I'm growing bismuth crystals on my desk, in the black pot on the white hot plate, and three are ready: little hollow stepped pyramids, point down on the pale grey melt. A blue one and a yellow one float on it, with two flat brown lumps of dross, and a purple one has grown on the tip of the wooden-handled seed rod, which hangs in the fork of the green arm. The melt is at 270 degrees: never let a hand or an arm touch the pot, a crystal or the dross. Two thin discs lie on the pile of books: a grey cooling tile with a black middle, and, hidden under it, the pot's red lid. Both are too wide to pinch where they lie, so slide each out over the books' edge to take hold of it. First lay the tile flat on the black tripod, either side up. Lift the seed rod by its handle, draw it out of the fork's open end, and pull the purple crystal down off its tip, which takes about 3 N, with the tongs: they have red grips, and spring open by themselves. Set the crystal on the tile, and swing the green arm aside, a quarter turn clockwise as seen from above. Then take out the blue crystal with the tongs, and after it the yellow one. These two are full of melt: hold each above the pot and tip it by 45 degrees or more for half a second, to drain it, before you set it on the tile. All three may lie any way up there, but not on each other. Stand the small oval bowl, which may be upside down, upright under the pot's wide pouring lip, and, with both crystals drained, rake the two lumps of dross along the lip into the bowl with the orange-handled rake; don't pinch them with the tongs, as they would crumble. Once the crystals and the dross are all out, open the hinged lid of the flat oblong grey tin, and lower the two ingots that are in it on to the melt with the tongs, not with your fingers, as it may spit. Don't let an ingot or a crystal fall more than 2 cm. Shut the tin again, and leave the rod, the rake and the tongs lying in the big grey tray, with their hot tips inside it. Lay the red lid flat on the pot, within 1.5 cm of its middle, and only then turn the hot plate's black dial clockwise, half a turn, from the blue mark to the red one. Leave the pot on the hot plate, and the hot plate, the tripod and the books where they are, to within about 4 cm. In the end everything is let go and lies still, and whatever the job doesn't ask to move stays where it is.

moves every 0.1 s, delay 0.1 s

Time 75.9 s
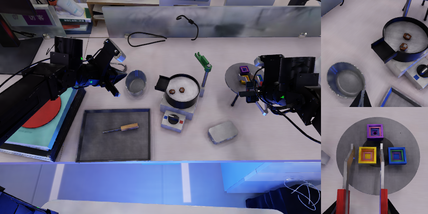C560 R573642349494576565600500509044 L473636357567557549558501419000

R496501499499498502500
R496501499499498502500
R495502498499498502500
R495502498499498502500
R495502498499498502500
R495502498499498502500
R496502498499498502500
R496502498499498502500
R496502499
R496502498
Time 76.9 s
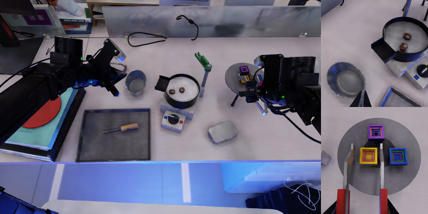C560 R573641349494576565600500510044 L473636357566556549559500419002

R496502498
R497502499
R497502499
R497502498
R497502498
R497502499
R496502499
R496502499
R497502498
R497502498
R497502499
R497502499
R496502498
R496502498
R497502499
R497502499
R497502498
R496491498 L498508507499494498514
R496479498 L496517514498487496508
R506470497 L492528526497476494511
R516470494500500501500 L491534534497469492506
R539485489500503500500 L490537539497465490515
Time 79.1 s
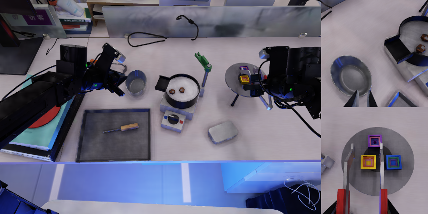C560 R576631349494575566600501508044 L471647364556556561576494435014

R554498488501503500500 L488536540497463489511
R555506489501503500500 L488532538498464490514
R545506491501501500500 L489530535498466491509
R528502495 L491520526499475493508
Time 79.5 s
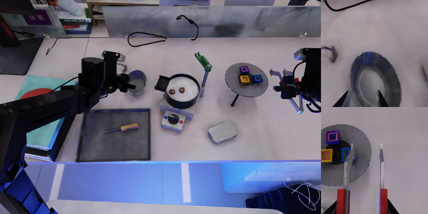C560 R599631344501575567600500499044 L468664377530557577595481477033

R518501497502498500500 L492510519501482495500
R506501499 L495500512502490497500
L498497507502495498500
R496501501 L499496504502497499500
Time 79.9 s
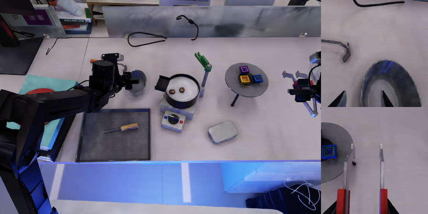C560 R603631343501574567600499499044 L467666381523556580597478487035

R496501501 L499497503
R496501500 L499497502
R496501500 L499498502
R496501500 L499498502
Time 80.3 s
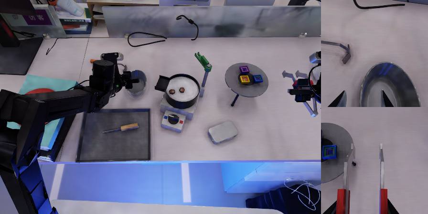C560 R603631343501574567600499499044 L467666381523555580597478488035

R496501500 L499498502
R496501500 L499498502
R497501501 L499498502
L499498501
L499498501
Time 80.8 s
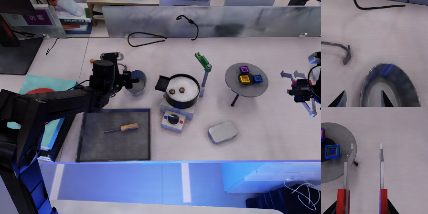C560 R602631343500574568600500501044 L467666381522555580597478488035

L499498501
L499498501
L499498501
hold
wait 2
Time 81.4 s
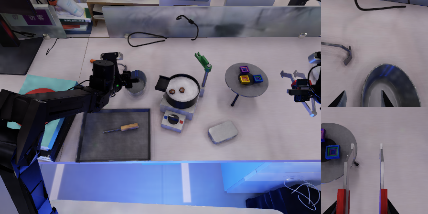C560 R602632343499574568600500501044 L467666382522554581597478489035

hold
L501507500
L502515500
L502522499499500500493
L502523499499500500493
L502519500500500500493
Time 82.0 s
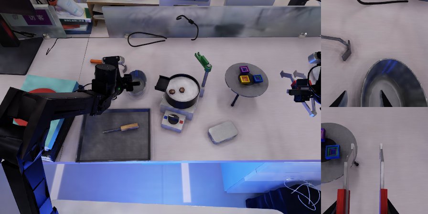C560 R602632343499574568600500501044 L467672381522555581597478489030

L502516500
L501509500
L500505500
L499505499499500501474
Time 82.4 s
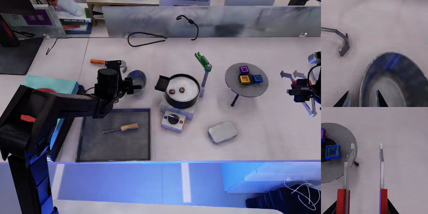C560 R602632343499574568600500501044 L468675382522554581597478489020

L499504498499500501474
L499505498499500501487
L499506498498500501495
L499506498498500501495
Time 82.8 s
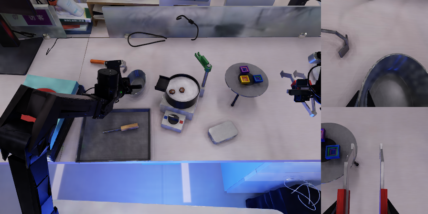C560 R602632343499574568600500501044 L468674382522553582597477489006

L498506498498500501495
L498495497
L498485497
L499480498
L500477501
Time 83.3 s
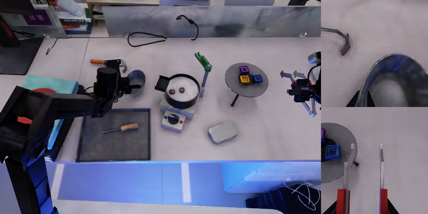C560 R602632343499574568600500501044 L468671381521555581597478489006

L500486500
L500494500
L500499500
L500498500
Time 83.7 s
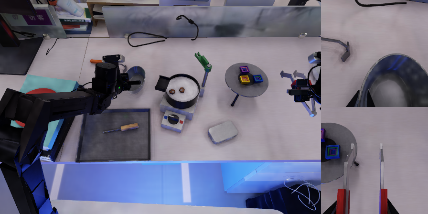C560 R602632343499574568600500501044 L468668381521555581597478489006

L500498501
L500497501
L500497501
L500498501
L500497501
L500497501
L500497501
L500497501
L500497501
L500498500
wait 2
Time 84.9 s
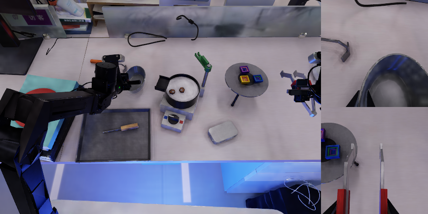C560 R602632343499574568600500501044 L468668381521555581597478489006

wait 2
L506501501500511500495
L512503502499522500495
L519505502498534500495
L521510500497541501495
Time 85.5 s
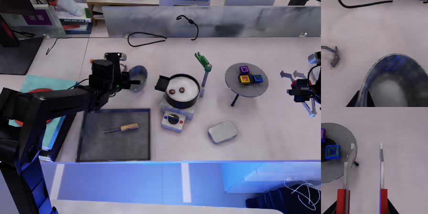C560 R602632343499574568600500501044 L471667382539555574592478468006

L526512496497543501495
L528512493497542501495
L528513490497529501495
L529513486497517500495
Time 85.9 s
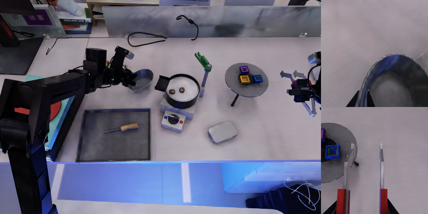C560 R602632343499574568600500501044 L479669382567557548569477431006

L525513488498508500495
L522511491499504499495
L512511495
L506513498
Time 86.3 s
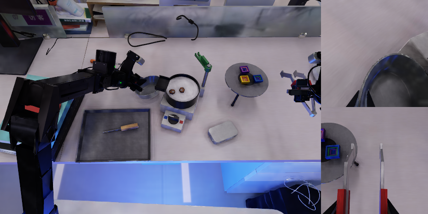C560 R602632343499574568600500501044 L487673379570557543564478426006

L501511499
L500507499
L501504499498500499519
L501504499498500499519
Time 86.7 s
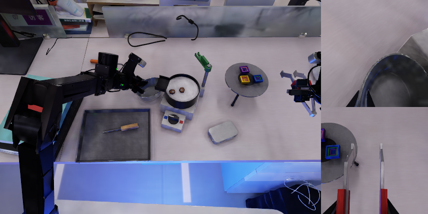C560 R602632343499574568600500501044 L487674379569557543564478427009

L500504498498500499514
L500505498
L501505498
L501505498
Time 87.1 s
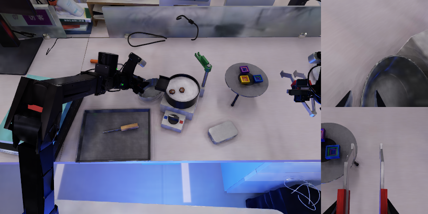C560 R602632343499574568600500501044 L487674379569557543564477427023

L500505498
L500505498
L501505498
L501504498
L501502498
L501502498
L501502498
L501502498
L501501499
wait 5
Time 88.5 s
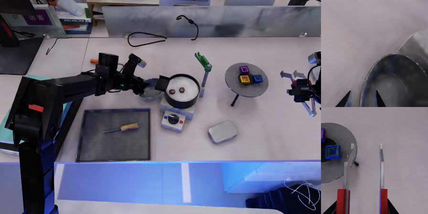C560 R602632343499574568600500501044 L487675379570558543564476427023

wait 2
L499491499
L499481499
L490472502
L481466506502501500500
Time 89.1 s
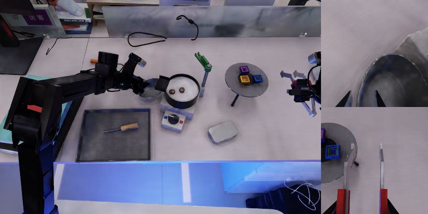C560 R602632343499574568600500501044 L486669379570558542564475427023

L469478510507505508500
L463490512513510516500
L462500513517514522505
L462507515518515525505
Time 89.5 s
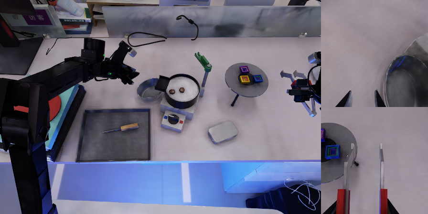C560 R602632343499574568600500501044 L473664385565562544557499418026

L463510516518515526506
L464507516519516526500
L466503515519516526505
L467502514519516526500
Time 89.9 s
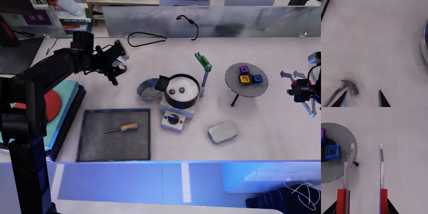C560 R602632343499574568600500501044 L460666392555568548535533413032

L465506515519516526500
L463509517519516526500
L461513518518514524500
L461514520518513523500
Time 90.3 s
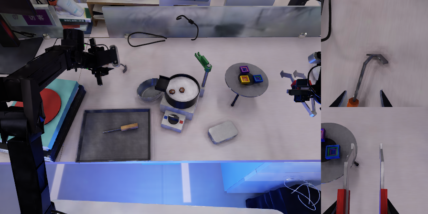C560 R602632343499574568600500501044 L448669397546571554509556418033

L470512516514510517500
L478509512510507513500
L489502507505504507500
L496499504503502504500
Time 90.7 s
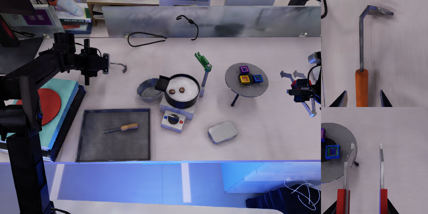C560 R602632343499574568600500501044 L439674402541570559492567426033

L499499502
hold
hold
L501504504
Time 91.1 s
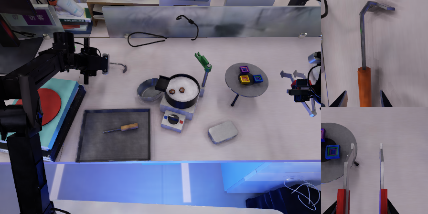C560 R602632343499574568600500501044 L439674403541570559491567427033

L503508509
L505511510
L506511510
L505509510500499500495
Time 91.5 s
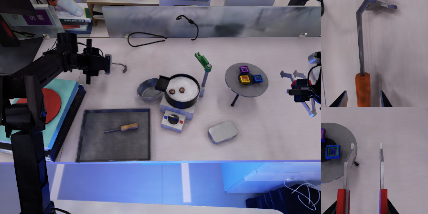C560 R602632343499574568600500501044 L440677405541570559490567427033

L504507510500499500495
L502504506
L500502502
L500500500500499500471
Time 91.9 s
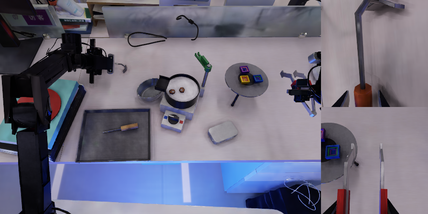C560 R602632343499574568600500501044 L442679408541570559491567427029

L499500500500499500471
L500500500500499500485
L500500500500499500485
L499500500500499500485
L499490498
L499481496
L499470488
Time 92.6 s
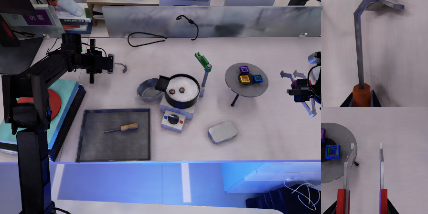C560 R602632343499574568600500501044 L442678407541570558491567426016

L499462484
L499468485
L499477488
L499489492
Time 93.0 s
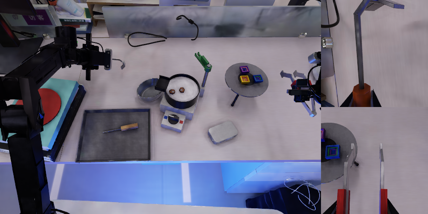C560 R602632343499574568600500501044 L442667402541570559491567427016

L500494496
L500496499
L500496499
L500496499
L499496500
L499496500
L500495500
L500496500
L500496500
L499495500
L499495500
L500495500
L500496500
L500496500
L500496500
L500496500
L499496500
L499497500
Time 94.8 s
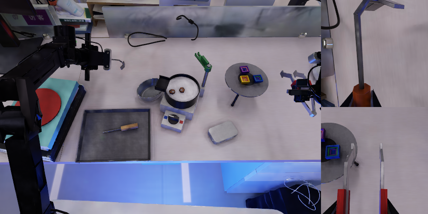C560 R602632343499574568600500501044 L442666401541570559491567427016

hold
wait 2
L507493497500501501490
L514488493501502502490
L525480487501504504490
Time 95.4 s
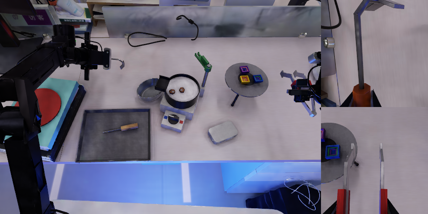C560 R602632343499574568600500501044 L442664400540570559490567427016

L535476484502506505490
L539473481502508505490
L538474480502508506490
L537477478502508507490
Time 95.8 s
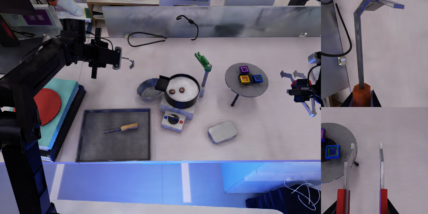C560 R602632343499574568600500501044 L456653393541570558480569431016

L538479477502509507490
L539481476503509508490
L539482476503509508490
L541485476503509508490
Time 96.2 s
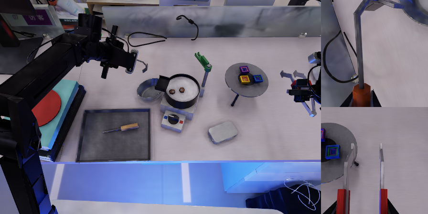C560 R602632343499574568600500501044 L471644384542571556466570437016

L542487476502509508490
L542493476503510509490
L542496476503510509490
L539502479504510509490
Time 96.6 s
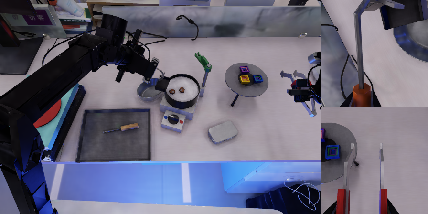C560 R602632343499574568600500501044 L490640373542573553449568446016

L535508480504510509490
L524509487504508508490
L516507492503506506490
L507503498503503503490
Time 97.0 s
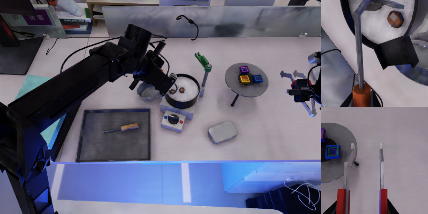C560 R602632343499574568600500501044 L499643367542575551439565454016

L502503501
L500502503
L500499503
L500500503
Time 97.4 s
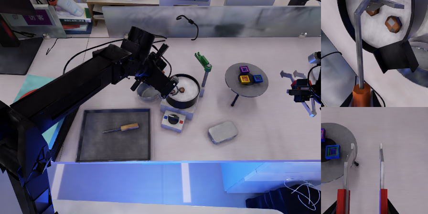C560 R602632343499574568600500501044 L499643367541575551438565455016

L500500502
L500500502
L500500502
L500500502
L500500502
L500500502
L500500502
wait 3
L500505502
L500509502
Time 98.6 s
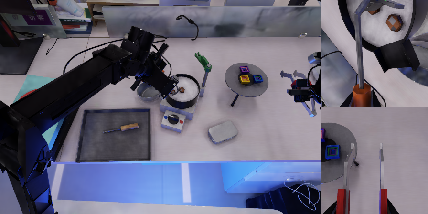C560 R602632343499574568600500501044 L499643368541575552438565456016

L500513501
L500515501
L501514501
L501514501
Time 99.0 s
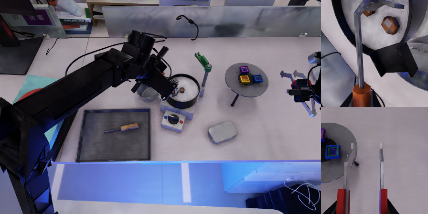C560 R602632343499574568600500501044 L499647368541574552438565456016

L500510500
L500506500
L496503505
L493502509
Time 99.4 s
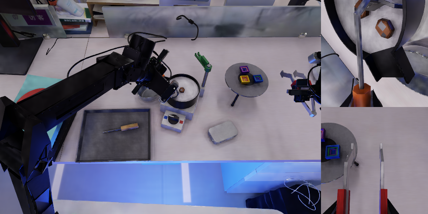C560 R602632343499574568600500501044 L498649369541574553438565456016

L493502513500499500490
L497503513
L496504511499494500490
L495504508498488499490
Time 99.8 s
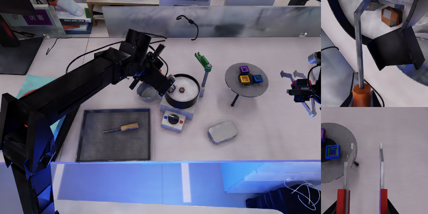C560 R602632343499574568600500501044 L496649374539574555440566455016

L491503502498483499490
L490503497498481499490
L487503493498480499490
L485501492499480499490
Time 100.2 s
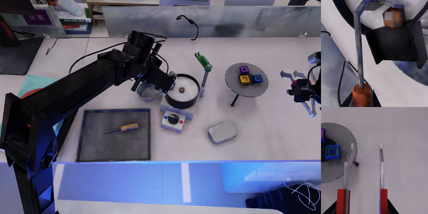C560 R602632343499574568600500501044 L492649373526574562453565441016

L483501494500482500490
L482501495500485500490
L482501498500490500490
L481500501500495500490
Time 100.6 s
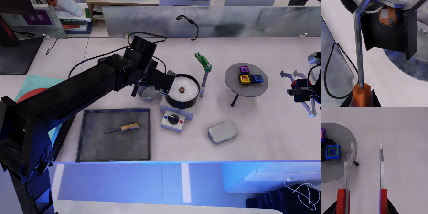C560 R602632343499574568600500501044 L487649372517574565462566435016

L482500503
L482500504
L484501503
L485501502
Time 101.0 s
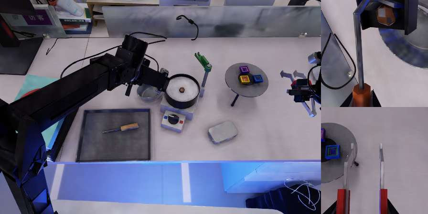C560 R602632343499574568600500501044 L481649374516574565464566434016

L485498501
L487495501
L493496500
L498498499
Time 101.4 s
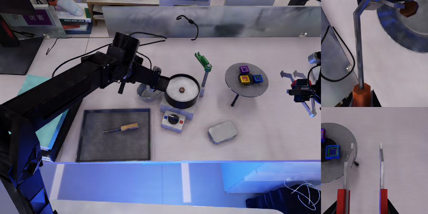C560 R602632343499574568600500501044 L476648375515574566464566434016

hold
L501499498
L501499498
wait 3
L505491499
L509483499
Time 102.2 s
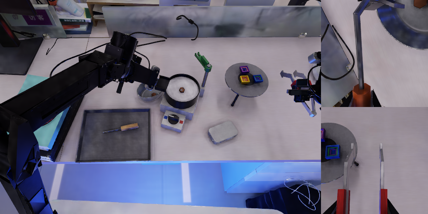C560 R602632343499574568600500501044 L476647375515574565463565434016

L517478498
L521482495
L525492492
L527500490497498501490
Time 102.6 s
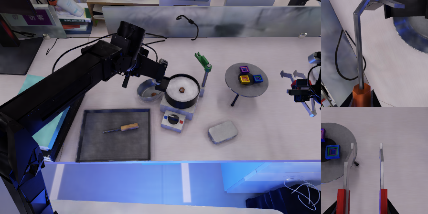C560 R602632343499574568600500501044 L485638373517573566463567436016

L528505490497498501490
L528506490
L527509489
L527510489
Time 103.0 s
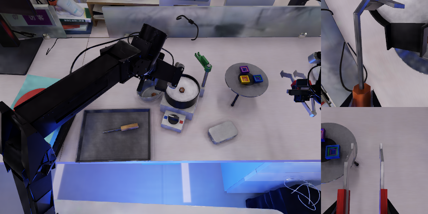C560 R602632343499574568600500501044 L496639368517575564462565434016

L525512492
L522514494
L512515498
L505514501
